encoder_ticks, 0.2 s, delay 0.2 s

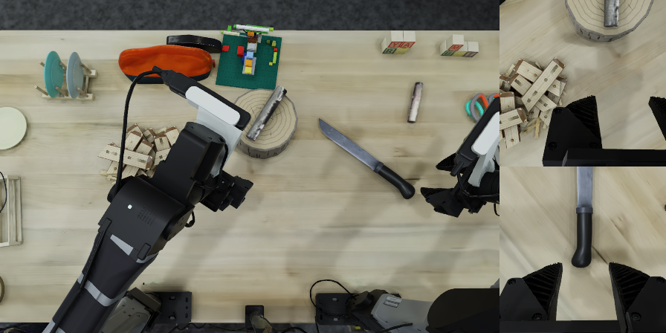R joints -40 99 88 -80 -28 -93, 294 -376 144, 28 38 -88, 80 -60 -1, 55. L joints -32 83 89 -68 0 1, 297 68 224, 37 -24 -90, -53 -85 0, 65. Camera 177 10 870, 19 0 -98, 1 -100 0
1596,3176,3046,1136,1727,992,55,1685,2997,3057,1269,2050,2062,65

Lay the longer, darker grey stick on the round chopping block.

done
